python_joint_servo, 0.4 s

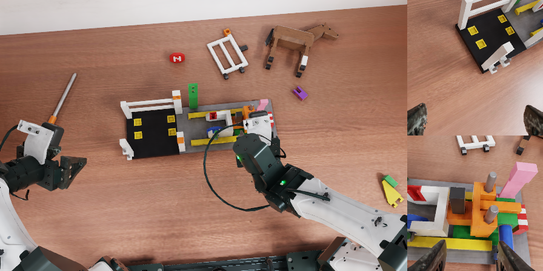R joints 39 82 35 1 30 21, 323 -90 119, 79 0 -62, 7 -99 8, 39. L joints 40 84 66 -67 42 63, 275 332 192, 48 -48 -74, -48 -84 23, 72. Camera 49 61 910, 33 -4 -94, -8 -100 1
right.servo_j([0.683, 1.426, 0.618, 0.022, 0.526, 0.372])
right.gripper.move(0.039)
left.servo_j([0.697, 1.471, 1.148, -1.161, 0.741, 1.106])
left.gripper.move(0.072)

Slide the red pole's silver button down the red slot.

right.servo_j([0.388, 1.175, 0.563, -0.229, 0.155, 0.088])
right.gripper.move(0.040)
left.servo_j([0.467, 1.678, 1.356, -1.053, 0.505, 0.753])
